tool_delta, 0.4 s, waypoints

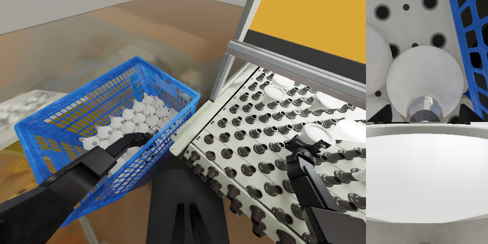R 628 518 182, 66 15 74, 75 0 -66, 55. L -216 730 237, 28 94 19, 58 0 -82, 57. Base. Camera 587, 0 87 49, 100 0 0

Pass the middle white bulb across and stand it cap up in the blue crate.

R539499481500503499461 L508499446499501500501 B500500500
